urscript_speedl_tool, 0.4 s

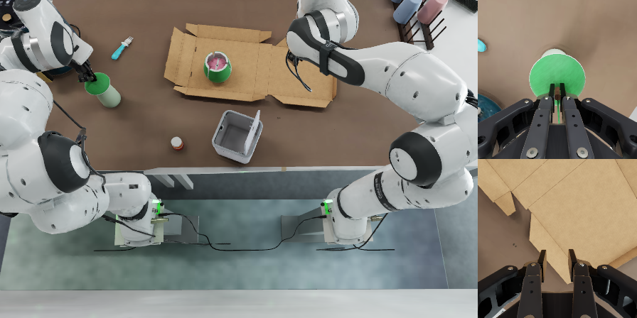R 206 925 621, -1 100 0, 69 1 72, 30. L -523 955 574, 0 100 -1, 26 -1 -96, 9. Camera 1131, 0 96 27, 100 0 0

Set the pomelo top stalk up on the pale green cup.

speedl(in_tool([0.086, -0.039, 0.003, 0.00, 0.00, -0.03]), a=5) # right
rq_move(167) # right
speedl(in_tool([0.001, 0.000, 0.012, 0.00, 0.00, 0.00]), a=5) # left
rq_move(254) # left
